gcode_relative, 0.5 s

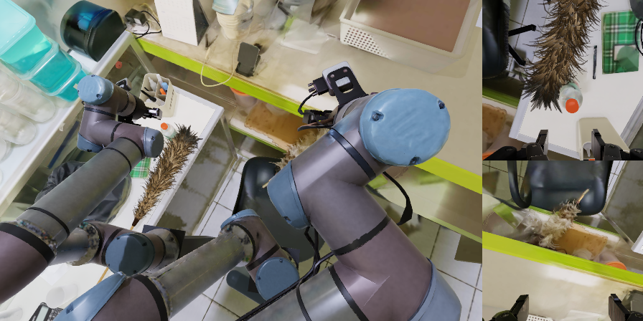R 372 -282 578, 48 -3 -88, 4 100 -1, 87. L 470 308 279, 27 0 -96, -1 100 0, 51. Camera 106 -146 1077, 28 11 -95, 15 -99 -7

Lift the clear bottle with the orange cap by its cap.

T2 G91 G1 X9.5 Y4.7 Z-51.8 A0.1 B1.7 C0.5 S50.2
